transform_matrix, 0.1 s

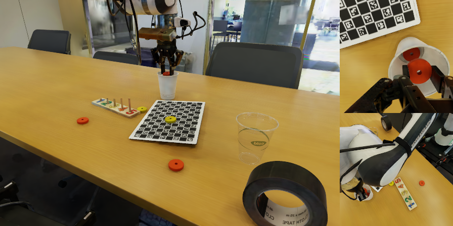R 798 -22 116, 8 0 -100, 13 99 1, 37. Camera -9 -370 352, 83 35 -43, 39 -92 1
matrix: -0.988 0.134 0.077 0.798 0.134 0.991 -0.005 -0.022 -0.077 0.006 -0.997 0.116; gripper: 0.037

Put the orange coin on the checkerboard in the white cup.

matrix: -0.987 0.132 0.092 0.805 0.132 0.991 -0.007 -0.022 -0.093 0.006 -0.996 0.098; gripper: 0.000
